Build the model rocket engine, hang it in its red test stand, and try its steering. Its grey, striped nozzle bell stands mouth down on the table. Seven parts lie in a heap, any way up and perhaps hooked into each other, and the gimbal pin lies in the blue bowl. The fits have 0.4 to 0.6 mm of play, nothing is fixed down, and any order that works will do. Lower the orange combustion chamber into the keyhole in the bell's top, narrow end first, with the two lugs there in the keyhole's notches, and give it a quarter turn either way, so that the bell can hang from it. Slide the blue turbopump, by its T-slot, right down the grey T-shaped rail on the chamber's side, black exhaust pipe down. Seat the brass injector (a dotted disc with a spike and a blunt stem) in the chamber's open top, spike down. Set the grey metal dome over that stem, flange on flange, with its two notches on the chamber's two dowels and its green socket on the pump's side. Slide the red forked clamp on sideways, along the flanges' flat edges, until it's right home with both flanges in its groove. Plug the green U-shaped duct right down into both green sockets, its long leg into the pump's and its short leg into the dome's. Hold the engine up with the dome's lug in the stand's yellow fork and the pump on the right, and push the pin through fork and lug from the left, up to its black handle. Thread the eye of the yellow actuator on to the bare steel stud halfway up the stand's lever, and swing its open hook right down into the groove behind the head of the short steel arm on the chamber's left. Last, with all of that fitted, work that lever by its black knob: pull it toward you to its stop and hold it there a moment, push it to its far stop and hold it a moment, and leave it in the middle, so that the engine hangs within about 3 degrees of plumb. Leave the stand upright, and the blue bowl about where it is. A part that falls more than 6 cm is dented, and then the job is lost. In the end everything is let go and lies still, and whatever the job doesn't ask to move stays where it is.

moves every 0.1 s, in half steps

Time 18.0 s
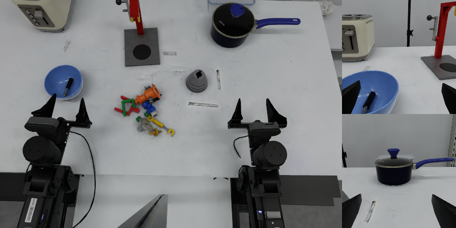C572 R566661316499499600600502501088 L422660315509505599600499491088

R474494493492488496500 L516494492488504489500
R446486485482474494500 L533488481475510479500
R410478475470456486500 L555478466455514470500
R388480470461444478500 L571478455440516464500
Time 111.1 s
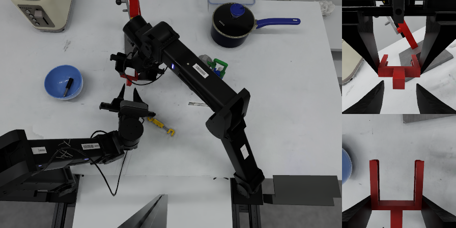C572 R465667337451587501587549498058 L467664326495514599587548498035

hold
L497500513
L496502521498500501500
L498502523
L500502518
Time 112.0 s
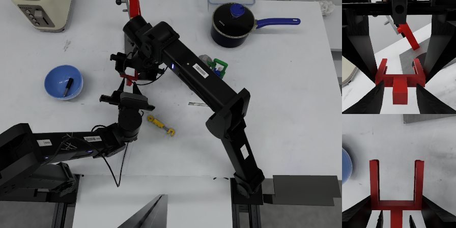C572 R465667337451587501587549498058 L466665332494514599587549498035

L499502511
L501500504
hold
L501500502501502502465
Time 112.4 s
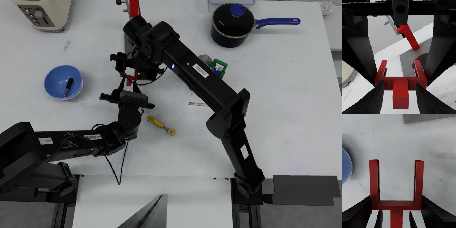C572 R465667337451587501587549498058 L466665333494514599587549498028

L500500500501502502465
L500502500498500501480
L500502500498500501487
L499502498500500500487
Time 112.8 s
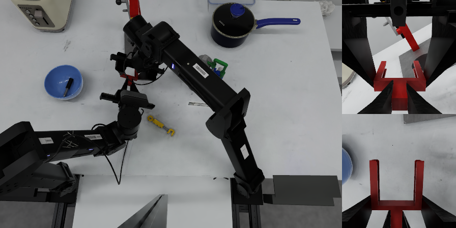C572 R465667337451587501587549498058 L466665334495514599587550497014

L499502498500500500487
hold
hold
hold
hold
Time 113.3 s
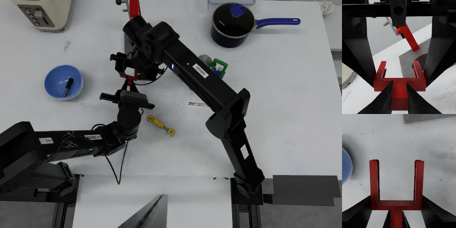C572 R465667337451587501587549498058 L466665333495514599587549497014

R500500500500500500518
R500500500500500500518
R500500500500500500515
hold
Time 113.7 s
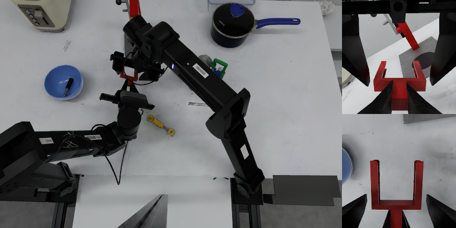C572 R465667337451587501587549498075 L466665333495515599587550497014

hold
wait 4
R512480498
R524460498
R548446499504506492460 L520492484501510489490
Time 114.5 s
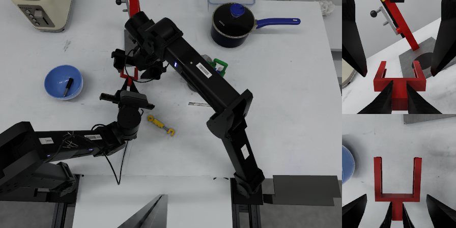C572 R468662337451587501587549498068 L466665333495514599587549497014

R567448500507514484460 L539488466504520476490
R598458500518528465465 L576482454505532462490
R620464505525540451483 L603478452505538455490
R636464508533548445494 L619474462505540455490
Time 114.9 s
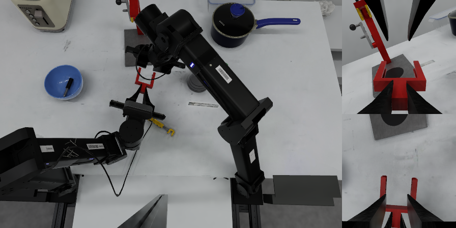C572 R487652337473594520594530487026 L482661325518510598594529480014

R638468508535548445500 L625474473501538458490
R638464508538548448500 L627476485500536462490
R637460510542546450500 L627478492501534466490
R628464512543542455500 L612484499500528474490
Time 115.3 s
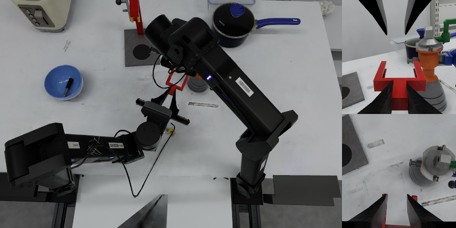C572 R512645337512589545594505465026 L506657322540502592591507460014

R618466512544538459500 L596486504498524478490
R580492522531526475500 L564492518500514487490
R545514530517514489500 L540500530499508496490
R519516523507506496500 L517504525
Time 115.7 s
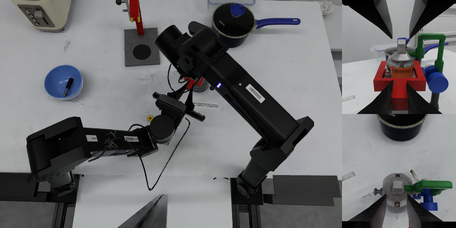C572 R525645341531578555588498453026 L517655325547499588588499453014

R507504512 L508506509
R504496505 L501508502
R504496502 L501508502
R504496502 L501506502
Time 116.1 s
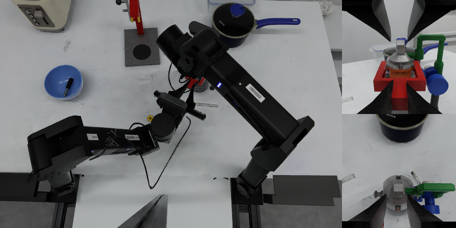C572 R525645341531577555588499453026 L518655326547499588588499453014

R504496502 L501506502
L500504500
L500504500
hold
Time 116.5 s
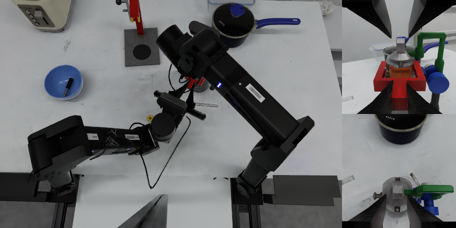C572 R526645342532577556588498453026 L518656326547500588588499453014

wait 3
L501500502
L503500503
L503500503
L503500503
R506516511 L504498505
R513532523 L506498508
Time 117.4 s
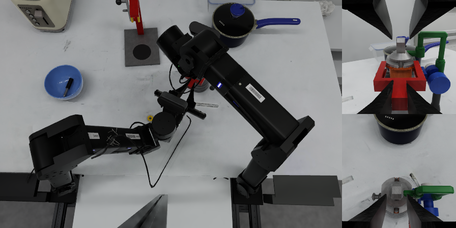C572 R527647342532576556588498452026 L518656327547500588588499453014

R511532527 L508498509
R505524522 L506500511
R498512510 L509500514
R498506504 L510500518
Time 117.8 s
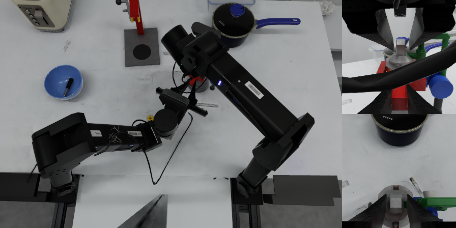C572 R528650346533576556588498452026 L519656329547500588588499453014

R497504500498498504475 L511500520
R497504500498498504475 L512500521
R496504498500500503487 L511500520
R495504497498500501487 L508500516
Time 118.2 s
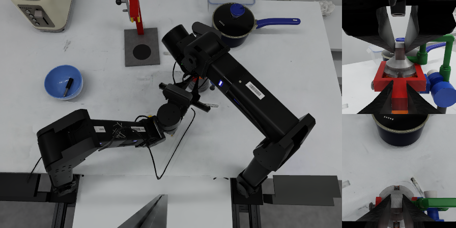C572 R528650346532576557588498452014 L522656333548500588588500452014

R496504495498500501487 L507500515
R495504494 L507500515
R496504495 L505500509
R496504495 L505500509
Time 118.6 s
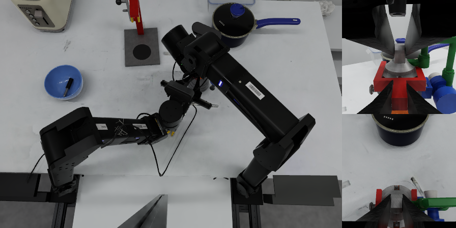C572 R528650346532576557588499452014 L523656335548500588588500452014

R497504497 L506500513
R496504495 L504500512
R493504495 L500500510
R489504493 L499500508
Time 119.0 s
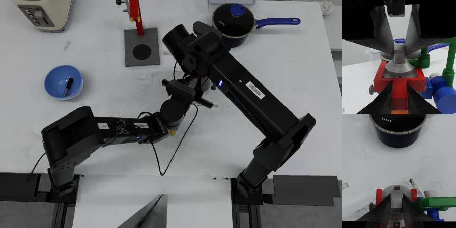C572 R529650346533575557587498451014 L524656336548500588588500452014

R489504493 L499500508
R492504494 L499500508
R493504498 L495500504
R494504499 L493502498
R494504499 L493502498
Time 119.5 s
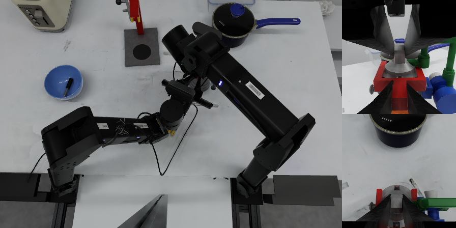C572 R529650346533575557587498451014 L523656335548500588588499452014

R496504501 L494500499
hold
hold
hold
